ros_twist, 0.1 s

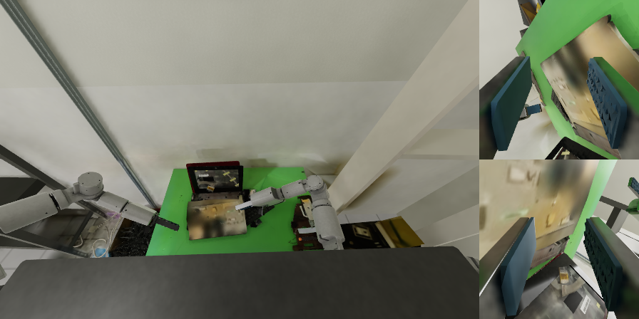R 374 -4 103, -2 84 -54, -34 50 80, 30. L 299 263 107, -22 -83 -51, 43 38 -82, 36. Base. Camera 60 0 772, 66 -1 -75, -3 -100 -1

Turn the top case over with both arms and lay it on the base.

finished: true
